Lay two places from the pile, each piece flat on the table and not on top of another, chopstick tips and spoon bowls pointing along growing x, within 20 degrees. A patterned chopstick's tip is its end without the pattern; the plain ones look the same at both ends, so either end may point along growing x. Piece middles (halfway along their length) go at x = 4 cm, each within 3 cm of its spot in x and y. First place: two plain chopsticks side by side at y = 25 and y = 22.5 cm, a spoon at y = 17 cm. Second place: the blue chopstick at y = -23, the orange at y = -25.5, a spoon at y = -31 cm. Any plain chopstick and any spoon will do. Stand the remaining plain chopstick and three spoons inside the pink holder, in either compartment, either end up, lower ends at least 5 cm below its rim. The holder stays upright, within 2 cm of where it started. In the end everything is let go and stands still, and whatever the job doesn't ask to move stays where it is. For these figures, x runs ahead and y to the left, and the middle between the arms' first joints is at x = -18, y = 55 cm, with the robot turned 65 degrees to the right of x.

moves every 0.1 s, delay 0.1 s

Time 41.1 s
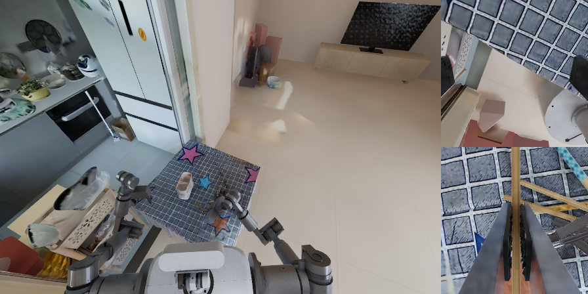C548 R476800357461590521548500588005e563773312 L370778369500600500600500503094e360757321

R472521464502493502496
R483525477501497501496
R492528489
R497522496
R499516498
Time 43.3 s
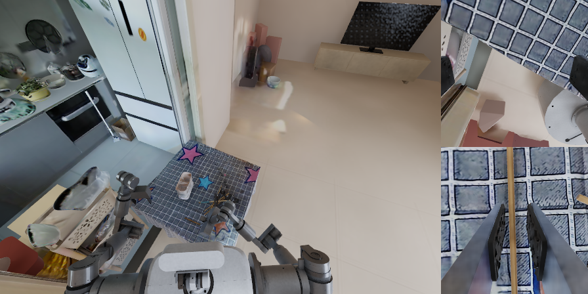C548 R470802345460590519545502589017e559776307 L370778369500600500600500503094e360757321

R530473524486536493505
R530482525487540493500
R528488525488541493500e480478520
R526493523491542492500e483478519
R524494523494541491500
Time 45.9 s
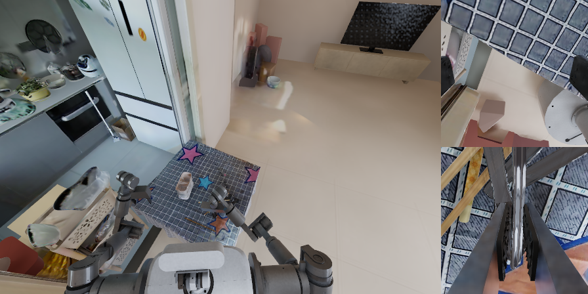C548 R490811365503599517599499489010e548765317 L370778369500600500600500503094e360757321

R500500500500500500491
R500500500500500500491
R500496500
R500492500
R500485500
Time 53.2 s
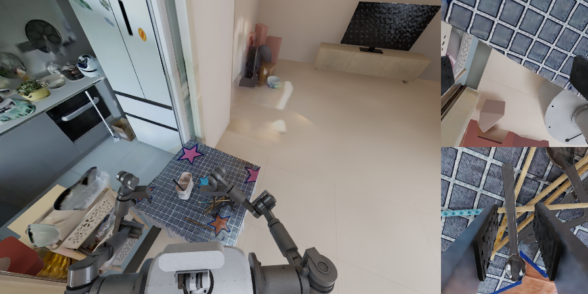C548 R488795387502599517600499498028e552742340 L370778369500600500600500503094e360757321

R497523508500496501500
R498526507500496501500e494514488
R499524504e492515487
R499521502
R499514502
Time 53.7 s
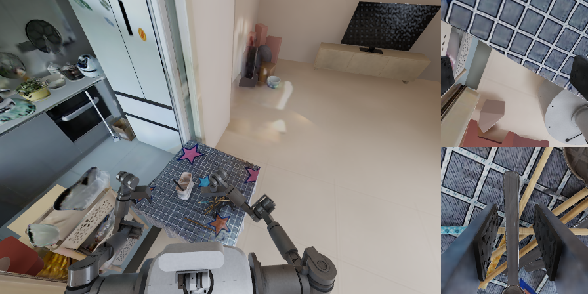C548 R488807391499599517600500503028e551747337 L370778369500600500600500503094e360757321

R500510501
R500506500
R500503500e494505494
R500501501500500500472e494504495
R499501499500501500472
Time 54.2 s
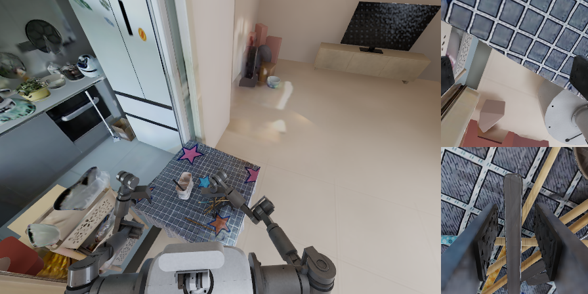C548 R488810392499598518600500504020e550749335 L370778369500600500600500503094e360757321

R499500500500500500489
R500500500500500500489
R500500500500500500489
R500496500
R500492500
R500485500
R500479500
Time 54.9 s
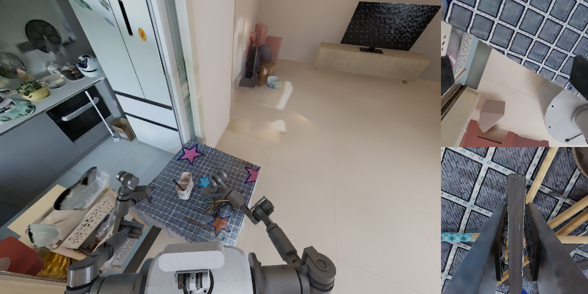C548 R488809391500599517600500504012e549748335 L370778369500600500600500503094e360757321

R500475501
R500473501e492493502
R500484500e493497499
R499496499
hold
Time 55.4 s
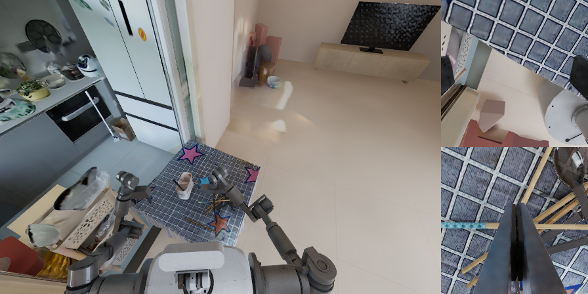C548 R487798392499598518600500503000e548745336 L370778369500600500600500503094e360757321

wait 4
R499494491497498500523
R499489483493495499523
R499485474491494499511
R499481468491493499500
R499494476492494500500
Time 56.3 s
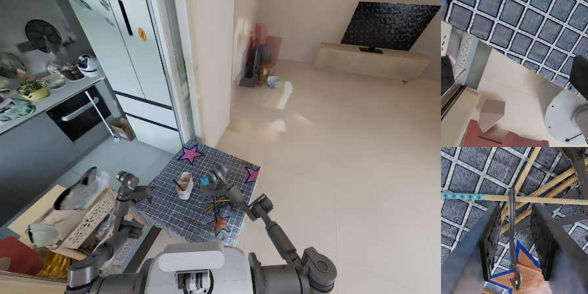C548 R488793381501600505599499511023e546744337 L370778369500600500600500503094e360757321

R499508487494496500500e493505493
R499507494497498500500e494505493
R498502497
hold
hold
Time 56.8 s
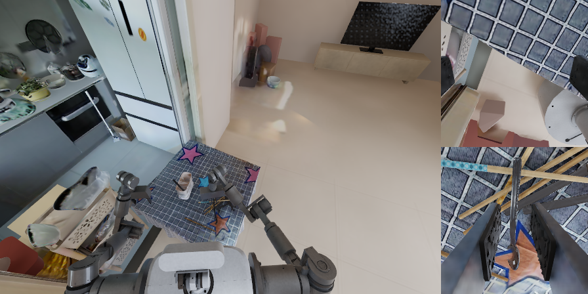C548 R488794377501600500599499515023e546747333 L370778369500600500600500503094e360757321

R502506485505500500500
R503511469509500501500
R504518463509500501500
R505521465510500501500
R504521476507500501500
R502520487503500500500
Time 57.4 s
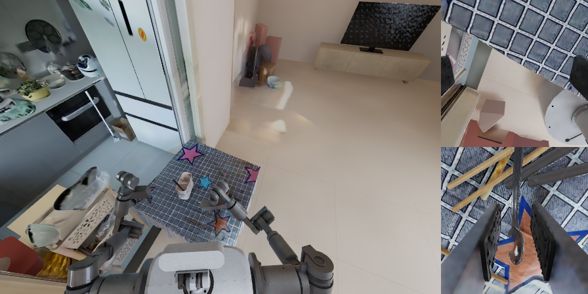C548 R489801363498599515599500516023e551760324 L370778369500600500600500503094e360757321

R501518497
R500518501
R500516503
R500515502
R500512502
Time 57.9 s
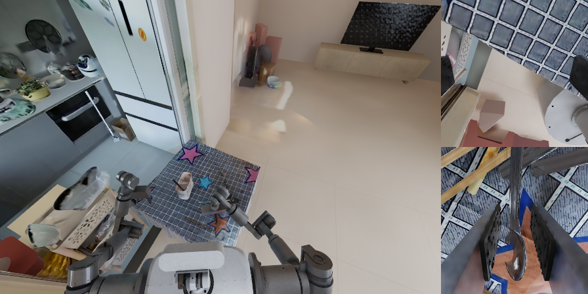C548 R489810362498598517599499515023e554766320 L370778369500600500600500503094e360757321

R500509502
R499505501e506499504
R500503500e506498505
R500501501500500500477
R500501501500500500477
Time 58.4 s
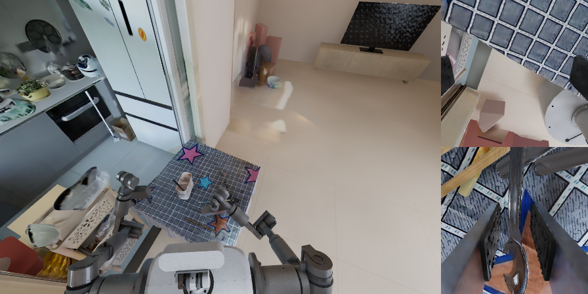C548 R489813362498598517599499516016e555766320 L370778369500600500600500503094e360757321

R500500500500500500492
R500500500500500500492
R500500500500500501492
R500497500
R500495500
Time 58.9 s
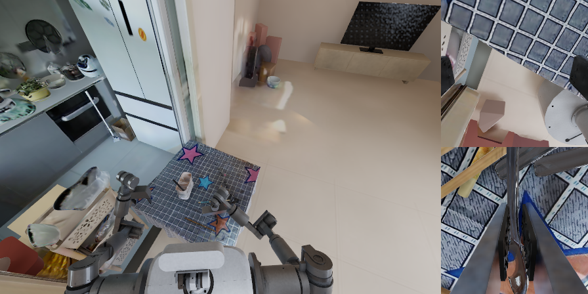C548 R489813362498598517599500516009e556766320 L370778369500600500600500503094e360757321

R500492500
R500489500
R500485500
R500482500
R500479501
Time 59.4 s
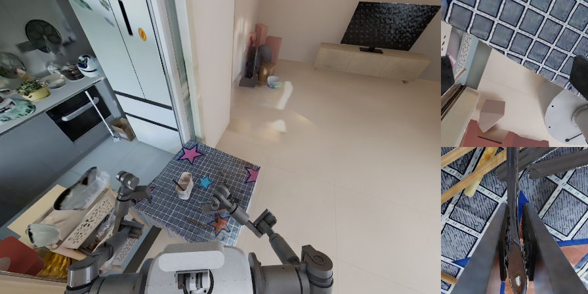C548 R490808363498599517599499516009e555764322 L370778369500600500600500503094e360757321

R499477501
R499486500
R500496500
hold
hold
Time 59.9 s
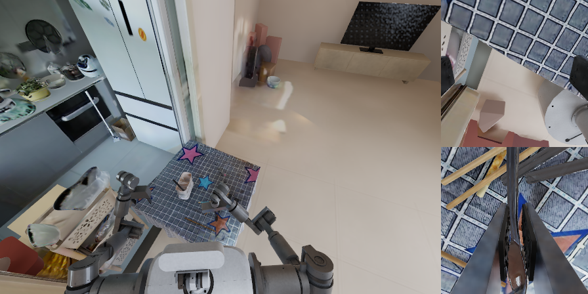C548 R490801363498598518599500516009e552761324 L370778369500600500600500503094e360757321

R498489500500501501492
R497479500500503502492
R484470502501512509492
R472465504501520515492
R459464510499526521493
R450466515497531525493
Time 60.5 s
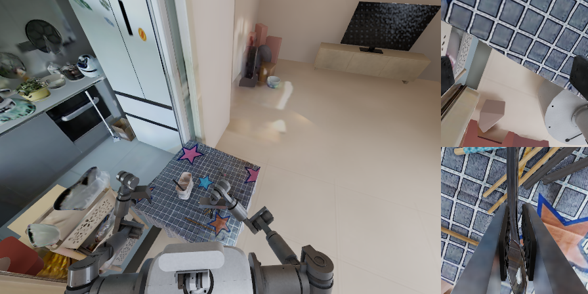C548 R481788364485597519598516493009e547759324 L370778369500600500600500503094e360757321

R447466521494532527493
R447465525493531527493
R451464531490529527493e481487500
R453463534488528527493e487485506
R459461540486527527493
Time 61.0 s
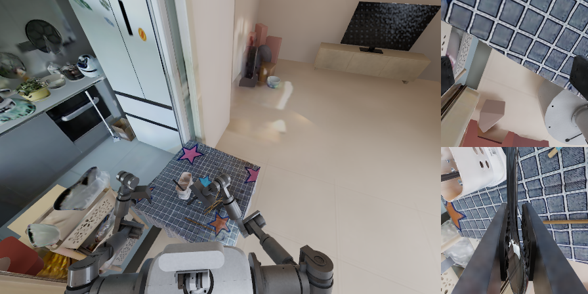C548 R454770376452585523559550437008e534754319 L370778369500600500600500503094e360757321

R461461541485525528493
R467463545482524529493
R471465547480523530500e500483514
R476471551478521530500e506483518
R479477554477519529500
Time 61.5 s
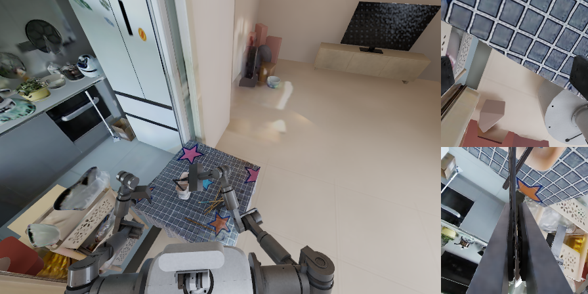C548 R434751399425561525498536407002e528745323 L370778369500600500600500503094e360757321

R480498553478516526498
R479516550480512524498
R486539529488506513498
R494554512497502503499
R500555502
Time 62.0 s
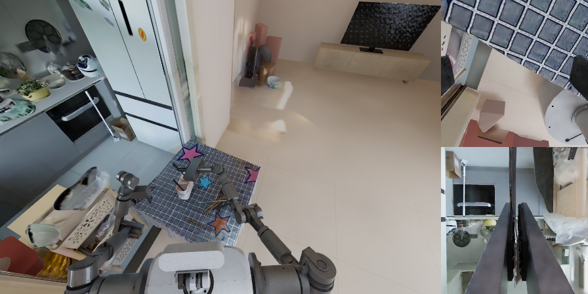C548 R423762420412540526471499404003e530737330 L370778369500600500600500503094e360757321

R505547500
R505534499
R504524499
R502511500500501500540
R501502501500501500540
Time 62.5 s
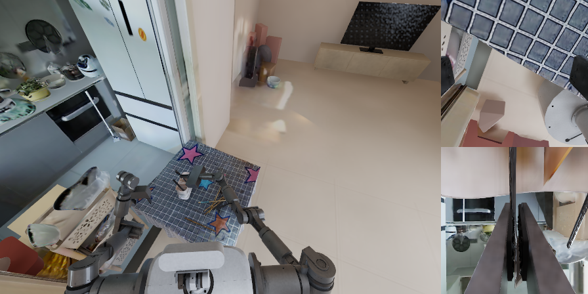C548 R425778420412540526471498404010e532739330 L370778369500600500600500503094e360757321

R500500501500500500524
hold
hold
hold
hold
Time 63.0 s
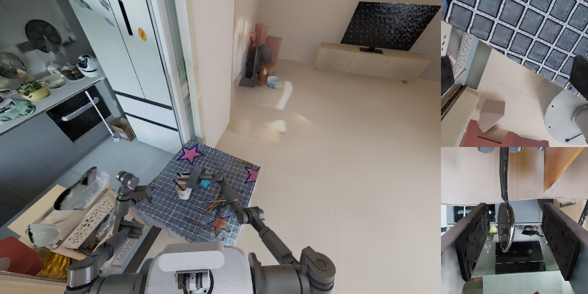C548 R425779420412540526470498405042e533740329 L370778369500600500600500503094e360757321

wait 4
R507493497
R514487495
R523484490
R530482486
R540490477500499496500
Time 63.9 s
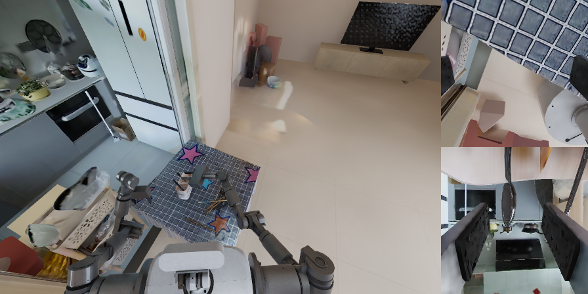C548 R432772418412540527470498405042e534747325 L370778369500600500600500503094e360757321

R548499470499498492500e525535483
R551512466498497484480e531527493
R552520466499495477480
R549524465498493473492
R547525464497492470500
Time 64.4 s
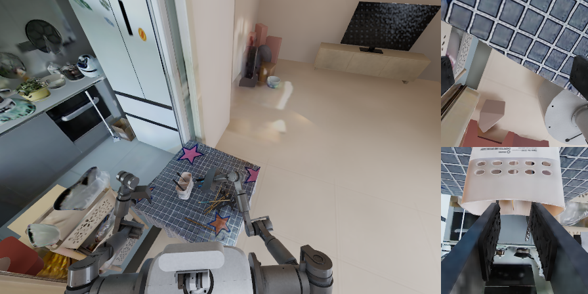C548 R458775402425563521476504403024e544758321 L370778369500600500600500503094e360757321

R546527467495490468500e516487522
R544527468494489466500e510480526
R536528476494488468500
R525528481493488471500
R511523490495493482500
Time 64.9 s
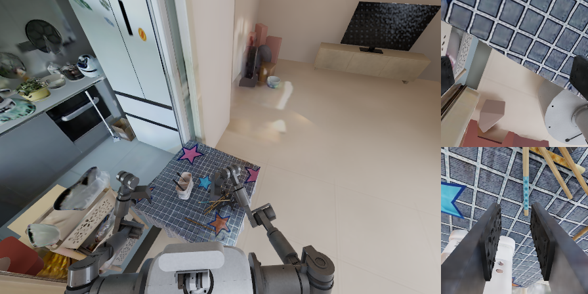C548 R480791387470595504499504400023e548752331 L370778369500600500600500503094e360757321

R501519497497497491500
R499511500499499496500
R499503500
hold
hold
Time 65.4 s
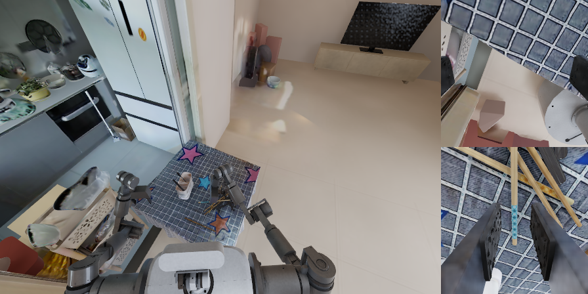C548 R482797385484599499504500400023e544747333 L370778369500600500600500503094e360757321

hold
R499508499
R497517499
R495524499
R495527499
R495524499
R496521499
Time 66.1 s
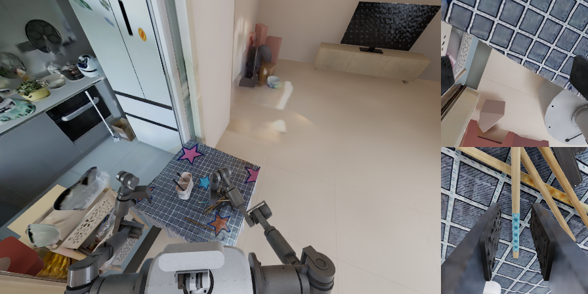C548 R480807385483599500504500400023e543749331 L370778369500600500600500503094e360757321

R497515500
R499510500
R499505500
R499503499
R500502499500500500478
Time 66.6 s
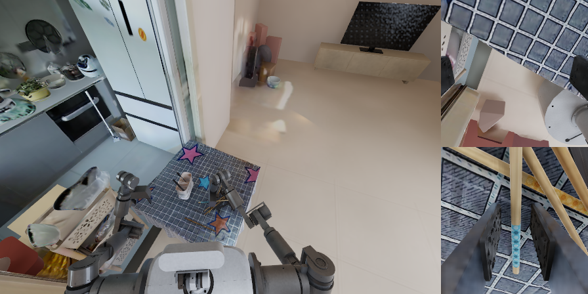C548 R479813385483599500504500400023e543750329 L370778369500600500600500503094e360757321

R501501500500500500478
R500500500500500500494
R500500500500500500494
R500500500500500500494
R500496500
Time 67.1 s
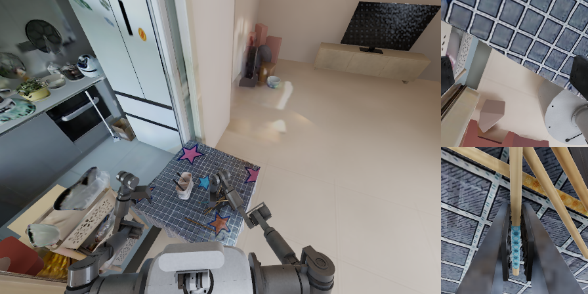C548 R479813385484599499504500400007e543751329 L370778369500600500600500503094e360757321

R500492500
R500485500
R500480500
R500475501
R500473501
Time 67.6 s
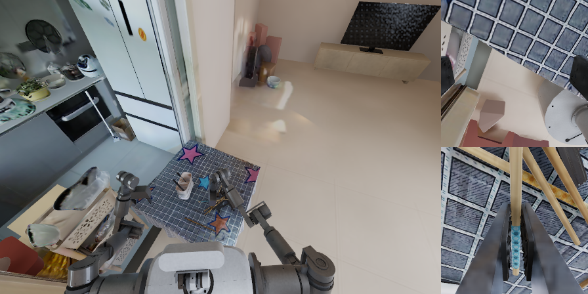C548 R479807385484599500504500400007e543749330 L370778369500600500600500503094e360757321

R500484501
R500495500
hold
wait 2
R502496503505485501507
R505490507510471502500
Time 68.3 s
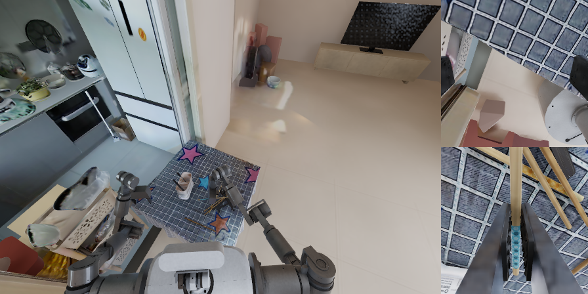C548 R479800385483599501509502400007e543747332 L370778369500600500600500503094e360757321

R510491512513465501500
R513494516514462501500
R516495520515462500500
R518494522515463498500
R519494524516463497500e523502505
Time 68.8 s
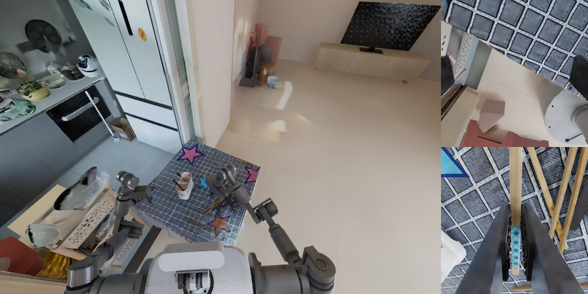C548 R484797393477597511569524432007e554750335 L370778369500600500600500503094e360757321

R520493526517462497500e523503504
R521494527517463496500
R523494528517464495500
R525494531518464494500
R526494532518464493500e523498504
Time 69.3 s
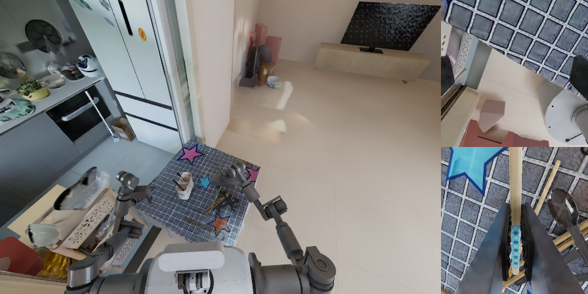C548 R494793407471593523596529504007e568749339 L370778369500600500600500503094e360757321

R526494533518464491500e519498502
R526493534519465491500
R529495536519466490500
R531494538520466490500
R533497541519468489500e517494503
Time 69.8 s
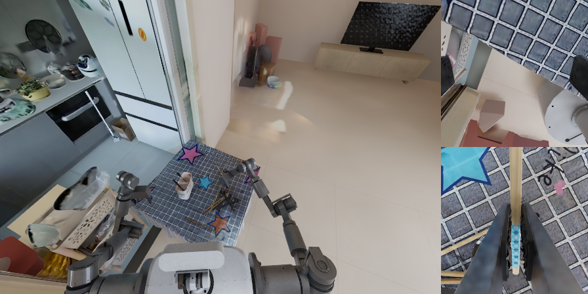C548 R507790425466588534570500571007e581746343 L370778369500600500600500503094e360757321

R536500544518470489500e511494503
R529509537511482494500
R524519529504495498500
R512523516
R503524505
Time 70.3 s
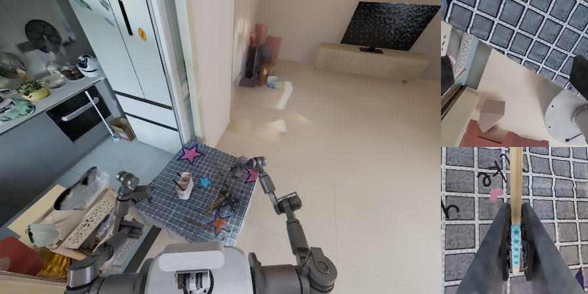C548 R521795445463584540540476588007e585743344 L370778369500600500600500503094e360757321

R496519504e484506496
R492516507e479502499
R489514507
R492514507
R495514506
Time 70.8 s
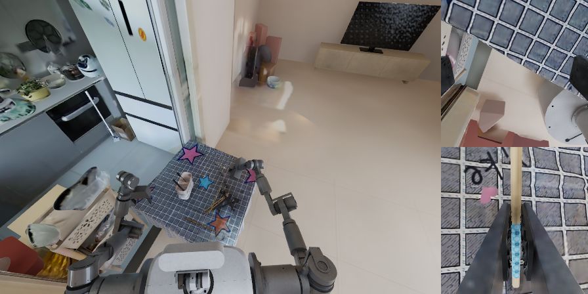C548 R519804448463584540540475588007e579744344 L370778369500600500600500503094e360757321

R495514505
R497513504
R498512504
R499509503
R499507502
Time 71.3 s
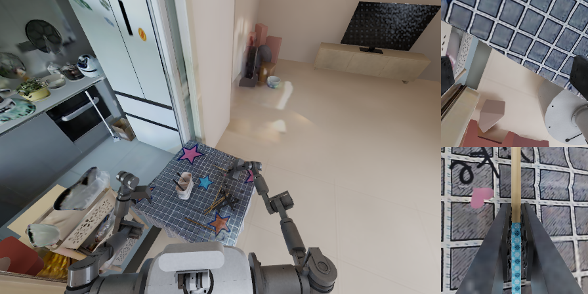C548 R517811451463584540540475588006e574742345 L370778369500600500600500503094e360757321

R499504501500500500514e492499499
R499501500500500500511e494500499
hold
hold
hold
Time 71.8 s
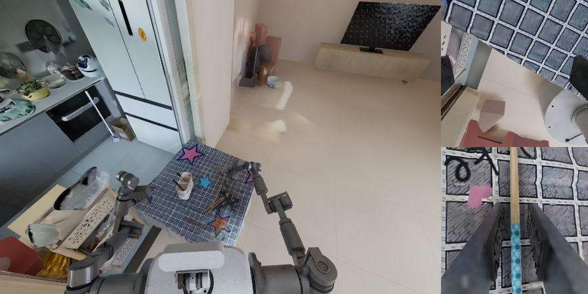C548 R517812451463584540540475588018e572742345 L370778369500600500600500503094e360757321

hold
hold
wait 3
R502489499
R502478497
R503470486499501500500
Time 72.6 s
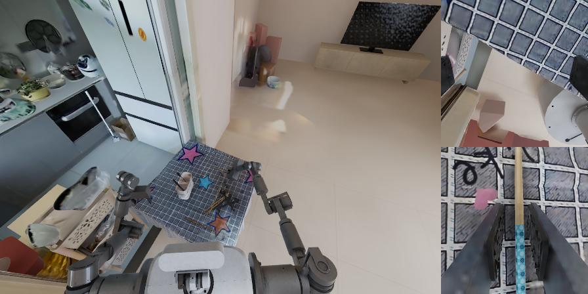C548 R516810450463584540540476589018e573743344 L370778369500600500600500503094e360757321

R504464476499502500500
R505473456496507500500
R504482440494511501500e510536472
R503491433493512501510e503538468
R502495432492513501510
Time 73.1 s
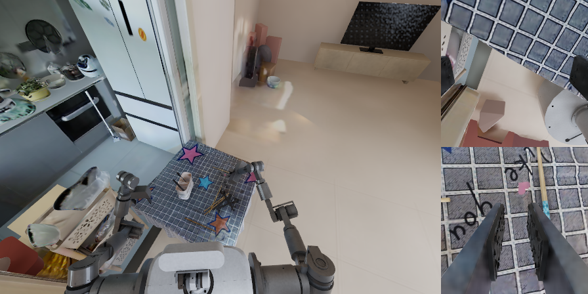C548 R518795429467586539551482584021e581755336 L370778369500600500600500503094e360757321

R501498431492514500500
R500498431493514500500
R499500432493515501500
R500501433493516501500
R499502441493516500500
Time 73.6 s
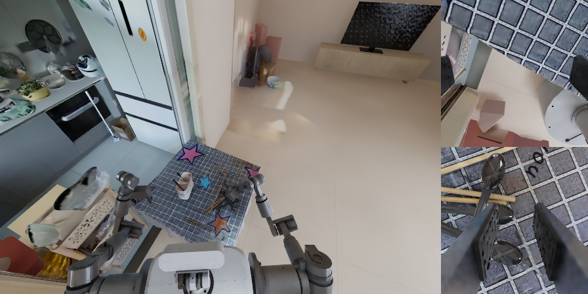C548 R521793393476591535573493568027e580769321 L370778369500600500600500503094e360757321

R499503449493516500500
R498507465495514500500
R497510478496511500500
R498506490497506500500
R499502497
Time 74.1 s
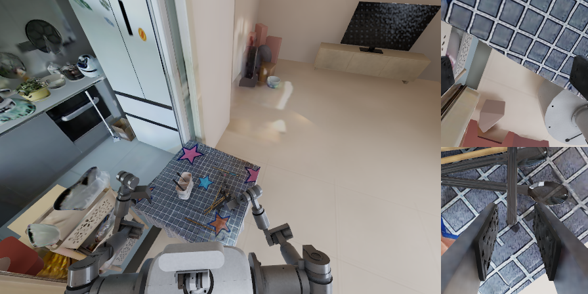C548 R521796374484594530588499548027e573775312 L370778369500600500600500503094e360757321

hold
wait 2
R499508503
R498516505
R498523506
R497526507
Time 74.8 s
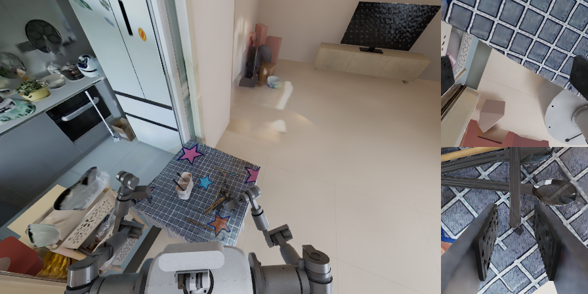C548 R519802375484594530588500547027e573776310 L370778369500600500600500503094e360757321

R497524507
R497520506
R498514504
R499510502
R499506501
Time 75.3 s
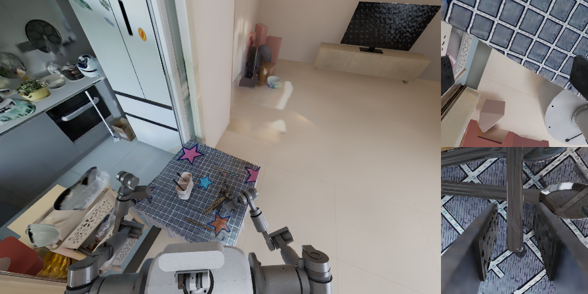C548 R518810378484594530588500547027e574778306 L370778369500600500600500503094e360757321

R499503501
R500501501501500500473
R500500500501500500473
R500501499500500500489
R500500500500500500489
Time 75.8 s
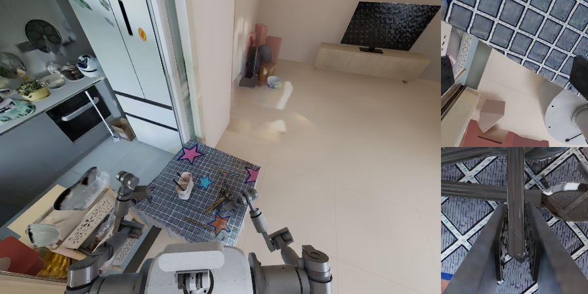C548 R518812378484594530588499547012e574779306 L370778369500600500600500503094e360757321

R500500500500500500489
R500496500
R500492500
R500485500
R501479500
R500475501
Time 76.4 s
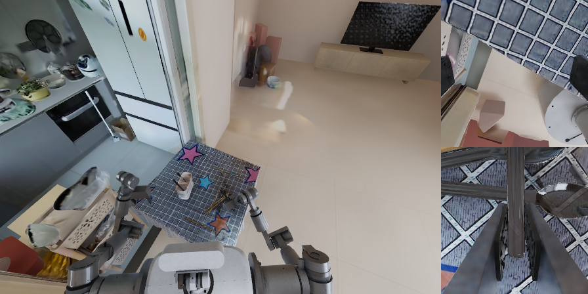C548 R519808378485594530588499547012e574777308 L370778369500600500600500503094e360757321

R500473501
R499484501
R499495501
hold
hold
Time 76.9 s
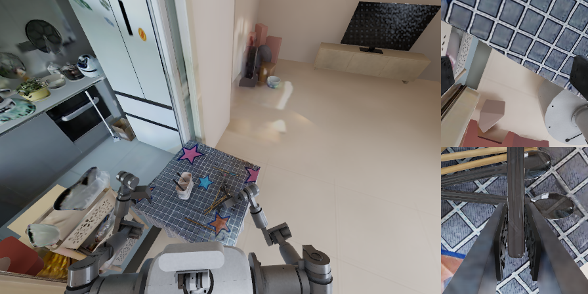C548 R518799378485594531588499547012e573774313 L370778369500600500600500503094e360757321

R501496506503495499490
R502491513507490497490
R505493526509487495490
R507496536510486495490
R510497547511486494490
R510498554511485493490
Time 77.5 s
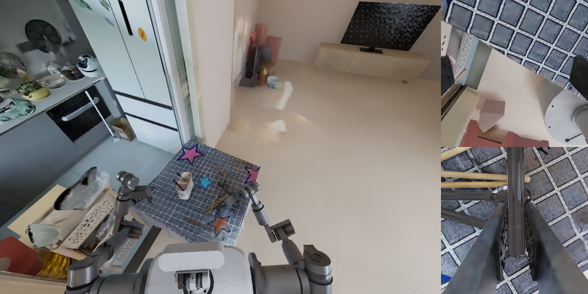C548 R519797391483590540576486564012e578772317 L370778369500600500600500503094e360757321

R511498560511485493490
R512499563511486492490
R513500564511487492490
R512500564510488493490
R512501564510489493490
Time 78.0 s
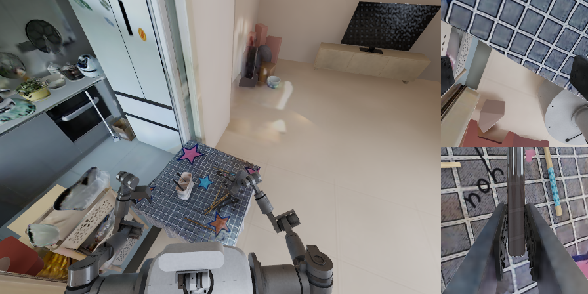C548 R524797423482583553553463576012e585763328 L370778369500600500600500503094e360757321

R511501564509490493490
R511503562508491493490
R511504562508492494490
R509509554505495496490e478476519
R507513547503497498490e472474519
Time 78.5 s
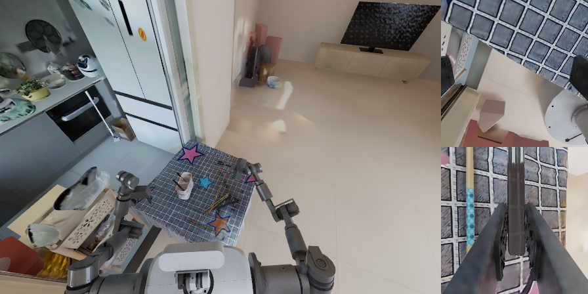C548 R529800456481576562534446577012e583752339 L370778369500600500600500503094e360757321

R502519530
R501522517
R499520507
R498515502
R499507501500500500514
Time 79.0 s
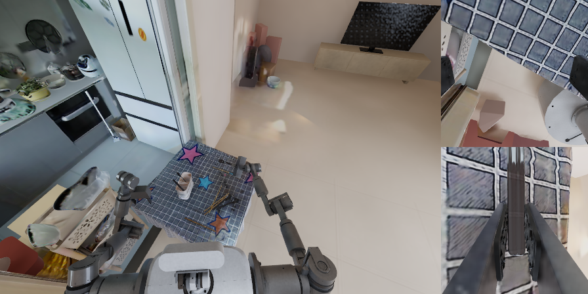C548 R530811467481575563531444577012e573744343 L370778369500600500600500503094e360757321

R500502500500500500511
hold
hold
hold
hold
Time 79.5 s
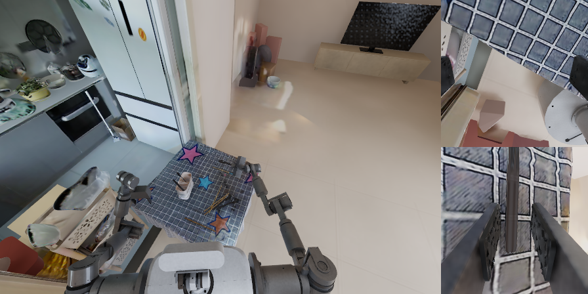C548 R530811468481575563531443576023e573744343 L370778369500600500600500503094e360757321

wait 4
R500489497
R500478495
R495471484499499499500
R488468472498498498500
R477476457494494495500
R469485446492490492500e489511491
